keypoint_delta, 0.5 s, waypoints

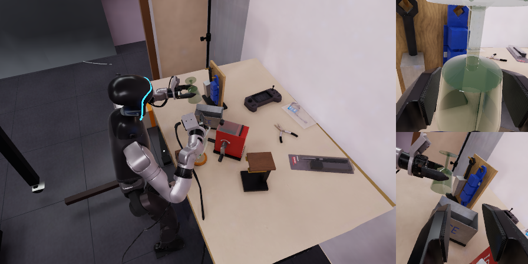R -3 736 697, 4 6 100, 90 -43 -1, 34. L -24 810 944, 99 -7 7, 7 -7 -100, 59. Camera 965, 0 77 64, 100 0 0

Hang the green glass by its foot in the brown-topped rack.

R493503517509496501498495500 L543479444438461411484439321
